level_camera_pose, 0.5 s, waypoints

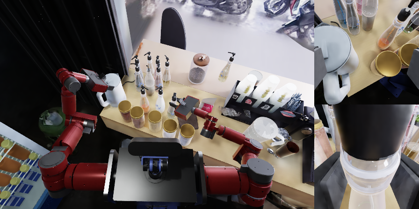R 106 1022 625, -73 32 60, 63 -1 78, 39. L -292 877 662, 51 77 39, 65 -5 -76, 78. Camera 1232, 0 86 51, 100 0 0
R526756406427532560563499578039 L427719415551577539565495424078

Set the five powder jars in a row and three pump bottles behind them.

R526757406427532560563499578023
